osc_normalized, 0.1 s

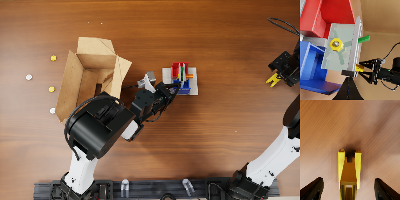R 388 -455 54, 11 -13 -99, -78 -63 0, 56. L 343 -73 77, 61 -75 -23, 16 -18 97, 0. Camera 32 32 908, 30 -1 -95, -2 -100 0

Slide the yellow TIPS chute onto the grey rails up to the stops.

[0.000, 0.000, 0.000, 0.000, 0.000, 0.000, 0.64, 0.000, 0.000, 0.000, 0.000, 0.000, 0.000, 1.00]
